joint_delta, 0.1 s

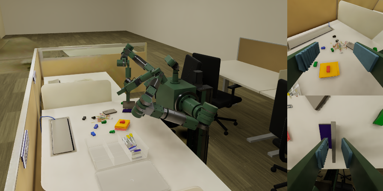R joints 48 35 -18 -130 122 75 96, 317 -308 77, 11 24 -97, -40 -88 -26, 27. L joints -25 95 -23 -116 -65 91 -83, 440 -65 242, 63 -54 -56, -65 -76 1, 73. Torso joints 509. Base. Head -18 46. Camera 899 1464 791, -35 -87 -34, -93 37 0

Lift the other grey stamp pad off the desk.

R500515521557526549424518 L500500500500500500500499 B500500498 E500499
